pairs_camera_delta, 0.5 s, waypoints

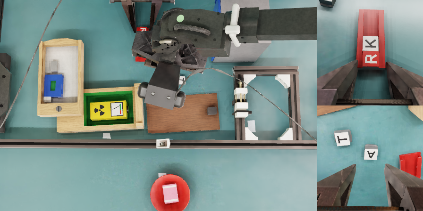R 23 -98 774, 0 16 99, -97 -25 5, 34. L -38 -193 838, -1 89 46, -100 -2 2, 32. Camera 804, -1 -18 -98

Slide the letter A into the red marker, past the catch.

R: position x=+0 y=-3 z=+5 rotation rx=-0.6 ry=+0.7 rz=+0.4 grip=+1 | L: position x=+0 y=+0 z=+4 rotation rx=+0.5 ry=-0.3 rz=-0.2 grip=-32
